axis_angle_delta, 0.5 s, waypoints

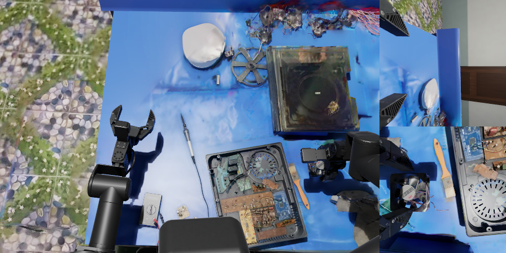R 406 -458 73, 1 0 -100, 100 4 1, 80. L 595 226 170, 96 -13 -24, -14 -99 -2, 108. Camera 72 9 1351, 35 2 -94, 2 -100 -1

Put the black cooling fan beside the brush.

right position: -0.4 -1.3 -3.5; rotation: -0.33 0.42 -0.85 0.3; gripper: 6.6
